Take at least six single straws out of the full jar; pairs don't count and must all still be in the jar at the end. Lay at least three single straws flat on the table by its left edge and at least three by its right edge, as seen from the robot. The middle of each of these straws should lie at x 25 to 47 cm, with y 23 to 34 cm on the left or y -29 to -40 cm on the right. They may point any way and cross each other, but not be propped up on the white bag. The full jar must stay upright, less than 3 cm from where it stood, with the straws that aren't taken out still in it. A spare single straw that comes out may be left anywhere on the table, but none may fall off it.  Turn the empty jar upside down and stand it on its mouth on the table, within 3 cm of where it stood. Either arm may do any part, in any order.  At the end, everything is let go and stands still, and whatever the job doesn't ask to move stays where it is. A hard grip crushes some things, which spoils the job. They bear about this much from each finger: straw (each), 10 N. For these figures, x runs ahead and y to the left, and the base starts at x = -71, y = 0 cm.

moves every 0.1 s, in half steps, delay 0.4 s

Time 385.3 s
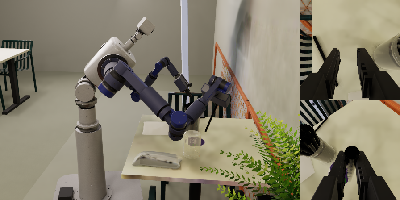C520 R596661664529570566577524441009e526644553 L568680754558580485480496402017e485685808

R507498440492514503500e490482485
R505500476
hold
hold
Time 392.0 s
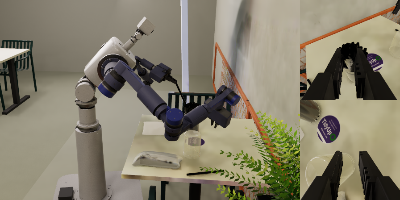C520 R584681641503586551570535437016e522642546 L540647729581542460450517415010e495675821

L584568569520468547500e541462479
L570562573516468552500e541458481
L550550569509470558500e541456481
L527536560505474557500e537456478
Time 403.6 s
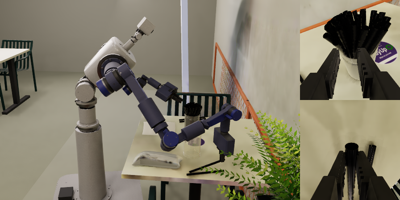C520 R591720611500600502522502402010e519669569 L550679731580541457447515416017e471683841

hold
R500504502 L510504501500510502500
R500508502 L520510502500520502500
R502506502 L523510507500520500500
R500506500 L523512507500520500500
R500508500 L526512505500520500500
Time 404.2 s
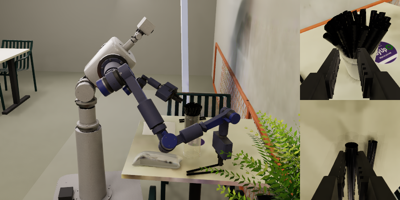C520 R590723610499600500519500402009e517671569 L550680731579542455446514417017e471683842

R500508502 L523510507500518500500
R502506502 L521510507500520500500
R500508502 L524512505500522500500
R500508500 L523510507498520500500
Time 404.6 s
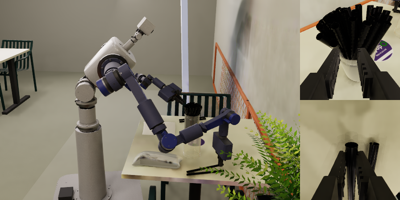C520 R590724611500600500519501402009e516671569 L554683731571542444434514427017e473676851

R500506500 L521508496498510500500
R502506500500502500500 L520510486
R502508502 L515510480
R500504502500500500508 L509504489500500500492
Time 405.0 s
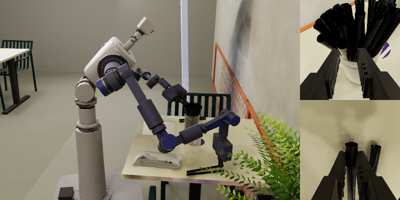C520 R590725611500600501518501402009e516672569 L559685732561542433423513438017e477667859

R500500500500500500508 L502500498500500500492
L500498500500500500495
hold
hold
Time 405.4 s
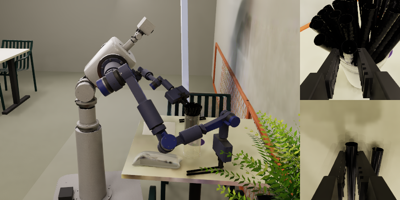C520 R590727611500600501518501402011e516672570 L562687730560542432421513440015e480665858

hold
hold
R500482502504496498500 L496488503
R500464502508490499500 L491476507
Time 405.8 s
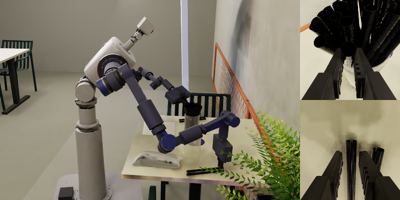C520 R590727611500600501518501402016e516672570 L562687730560542432421513440009e480665858

R500432518517482496500 L484452512
R500408534523474493500 L478434515
R499402542525472491500 L478426517
R498404548525474493500 L478426519
R499412560525472493500 L478428519
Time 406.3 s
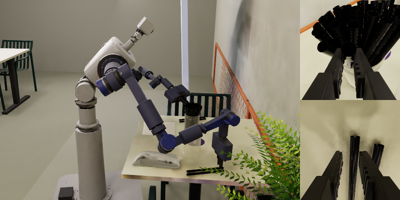C520 R590722612500600505524505403016e516671568 L561684730559542431421513440009e481664859

R497420572525472493500 L478428519
R494428582525472493500 L478428519
R494434586527472491500 L478426517
R493438590527472491500 L478426517
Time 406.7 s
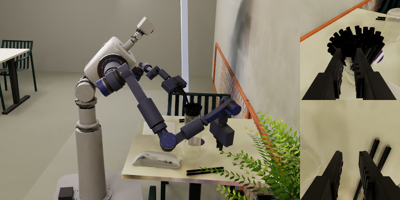C520 R589702622503597524543520412016e519668567 L556669734559542431421513440009e482657864

R493440590525472493500 L478426517
R498464552515484496500 L487458510
R500488516 L498486504
hold
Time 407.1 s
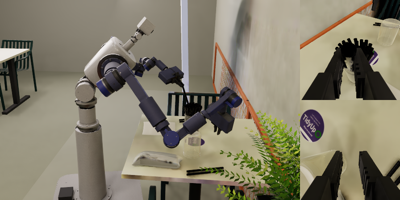C520 R588687639501591542562533428016e523667572 L551653737559542431421513440009e484649868

hold
hold
L510510503502496504500e504500497
L537534513504490515500e516498488
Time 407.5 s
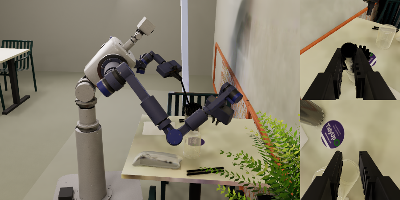C520 R587681649499586551569537439016e526666577 L548645739560541431421514440009e486645870

L568562524509482529500e531494478
L588582535511474540500e544490467
L594594542512468548500e553486458
L587596545511466556500e558482451
L569590543511466560500e559478445
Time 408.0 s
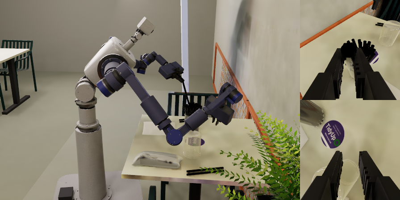C520 R587681649499586551569537439016e526666577 L554651742560548436424508435009e488644868

L548576536511466560500e559476443
L527558525509470558500e553474442
L510538515506476553500e547474447
L501520508503480545500e538476456
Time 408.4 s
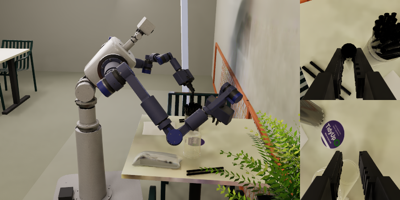C520 R587681649499586551570537439016e526666577 L573672752549574455443489419009e498641859

L498508502500486532500e526480465
L496502498500492520500e517488480
L498500498501496508500e507494491
hold
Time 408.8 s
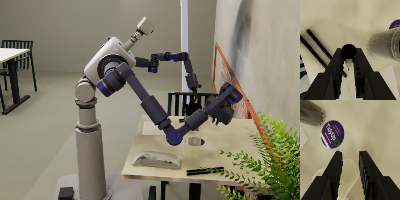C520 R587681649499586551569537439016e526666577 L578684758523592467469475408009e508637849

hold
hold
hold
L504510498500498502500e503502494
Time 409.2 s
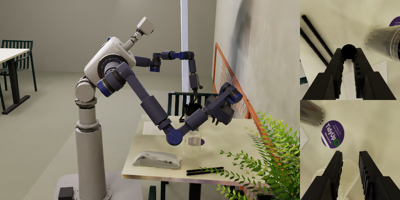C520 R587681649499586551569537439016e526666577 L577684758513594468478471407009e512634844

L514538498505490509500e511504475
L529572497512480516500e522504450
L536598498516472518500e529504431
L540610505520466519500e528506419
L538608515524464517500e527506409
L536596519525466513500e521506408
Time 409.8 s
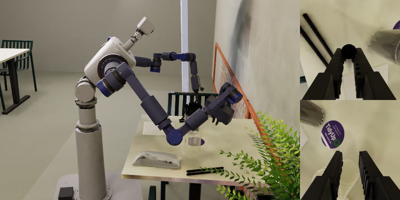C520 R587681649499586551570537439016e526666577 L580690758510595472484474405009e513634840

L532576522523470509500e516504417
L524552519520476504500e510502435
L515528512512486501500e505502460
L506510503504496499500e502502486
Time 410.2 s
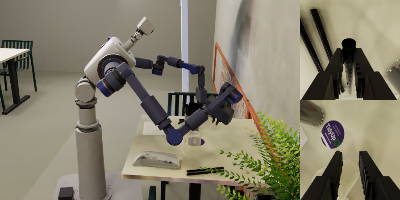C520 R587681649499586551570537439016e526666577 L588712761503599489512488401010e519635825

hold
hold
hold
hold
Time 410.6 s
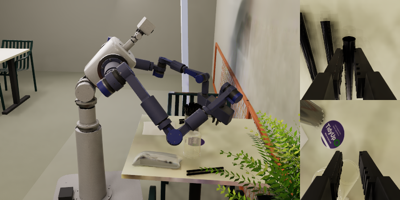C520 R587681649499586551570537439016e526666577 L593721764501600500527500404009e521636813

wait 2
R500500504502498500500e501500504
R500502518506490501500e502502514
R501504538512482499500e507504529
R501504557518474498500e509506541
R499502572524468499500e512506554
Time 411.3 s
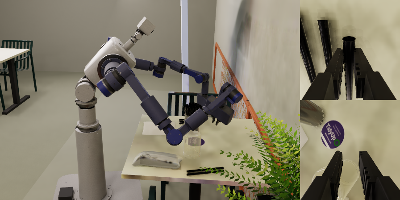C520 R588681649499586551570537439016e526667578 L592721763501600500527500404009e521636813

R496502586529464497500e511506562
R492500596533462494500e510504568
R488498599537460492500e510502570
R484496601537462492500e507500571
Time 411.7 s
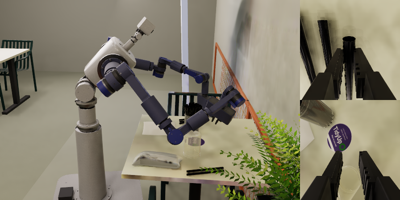C520 R588682657491581559578542454016e527668584 L592721763501600500527500404009e521636812

R482494601537466492500e507498571
R480492594535470492500e504496567
R480492584531476492500e503494559
R479490570527480493500e500496548
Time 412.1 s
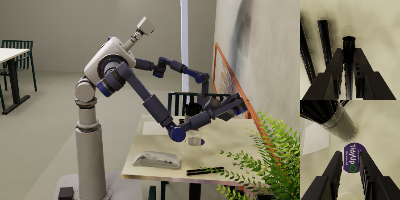C520 R586682677475565572589545490016e529669597 L592721763501600500527500404009e521636812

R484492552521486494500e501494538
R490496531512492497500e501496522
R497498512e501496508
hold
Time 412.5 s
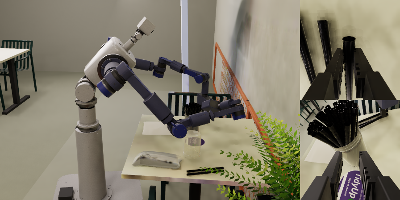C520 R582681695463548580591537520016e530668610 L592721763501600500527500404009e521636812

hold
hold
hold
R497508510500500502500 L500502500
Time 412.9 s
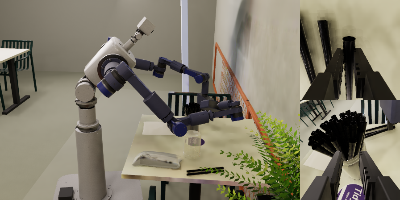C520 R580680701460542581590534527016e530668615 L592721763501600500527500404009e521636812

R492514517498502504500 L500504500
R489516521 L500506500
R489518521498502504500 L500506502
R489518521 L500506502
R490518519498502504500 L502506502
R492516517 L502506500
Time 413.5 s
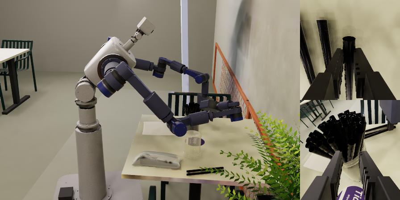C520 R580681703460542581590535526016e529668615 L592722763501600500527500404009e521636812

R489514521 L500510500
R489512523 L500514500500498502500
R489510523 L500514500
R495506511500500500492 L498508500500500500508
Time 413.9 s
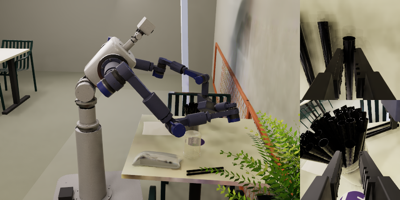C520 R578685707460542581589538525016e527670617 L593723764501600500527500404009e521637812

R498502504500500500492 L498504500500502500508
L500500500500500500505
hold
hold
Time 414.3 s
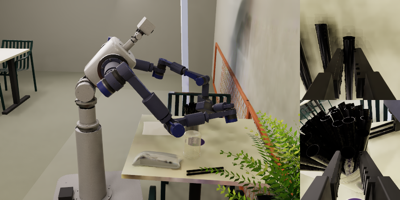C520 R576687711460542581589538524014e526671619 L593726764500600500528500404011e521638811

hold
R508480499 L502480502
R516462498 L500460500
R529434497 L502432502503500488507
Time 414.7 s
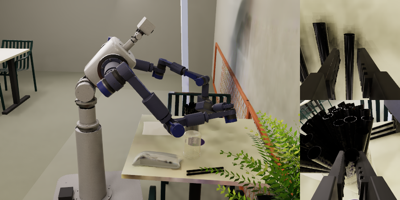C520 R575687712460542581589538524010e526670620 L593726764500600500528500404017e521638811

R539414497 L504410502507500477507
R541406497 L507402507508502471529
R540406499 L505402505508502469527
R540406499 L505404505510500467540
R541406497 L505404505510500467534
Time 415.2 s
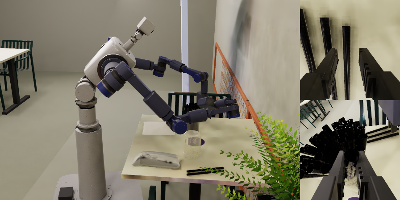C520 R580679711460543581589538524009e530665620 L592717763505600502528500404022e521634816

R536416498 L504412502507500473521
R532426498 L504422502507500477505
R516458500 L504458502504500486500
R504486500 L502488500
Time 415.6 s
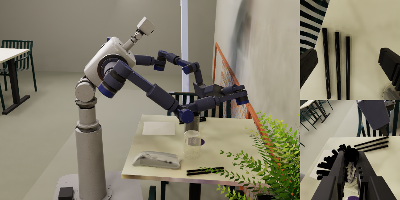C520 R588659710460543581589538524009e539652623 L593696763528596508528500404069e521626827

hold
hold
hold
R506516483494504503500e501504492
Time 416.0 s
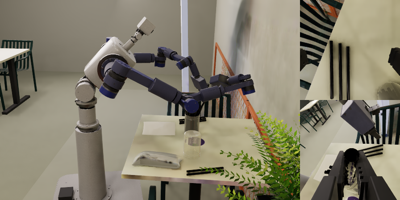C520 R594646710460542582589538524009e544640624 L593683763541591511527499404082e521621831

R524556436475514507500e500518468
R543600374452528510500e497532437
R552630319436542514500e493544410
R552642279428552515500e486546398
R540632261426556515500e481542395
R525606269432554514500e480534405
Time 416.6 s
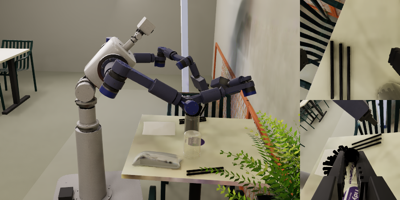C520 R596655702464552578589544512009e543643620 L593683764541591511528499404082e521621831

R512572308444546509500e479524423
R505540380465530506500e486514452
R502514452488512503500e494504481
R501502492
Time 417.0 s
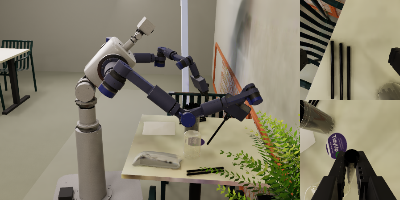C520 R606683656481583552577545455009e541652601 L593683764541591511528499404082e521621831

hold
hold
hold
R495518495494506499500e492514501
